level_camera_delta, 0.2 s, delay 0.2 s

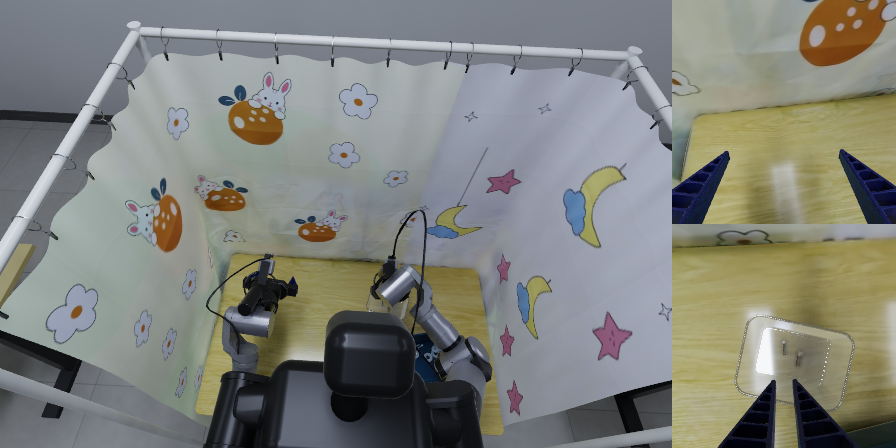R 214 1259 551, 2 93 36, 100 0 -6, 18. L -161 1145 567, 15 58 80, 99 -1 -17, 103. Camera 1386, 2 83 56, 100 -3 0

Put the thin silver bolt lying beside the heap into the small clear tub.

done
